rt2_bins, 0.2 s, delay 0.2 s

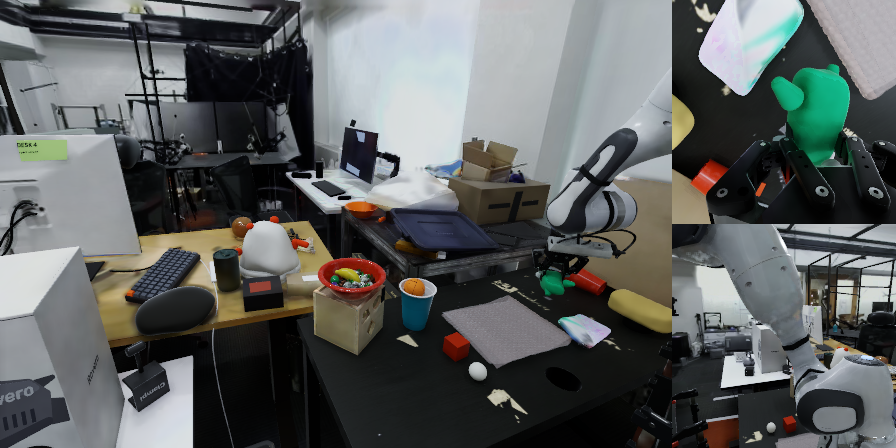R 480 -457 107, 7 -12 -99, 87 50 0, 44. Camera 239 595 597, 72 -60 -35, -64 -77 0

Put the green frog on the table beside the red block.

0 128 128 128 128 129 128 241
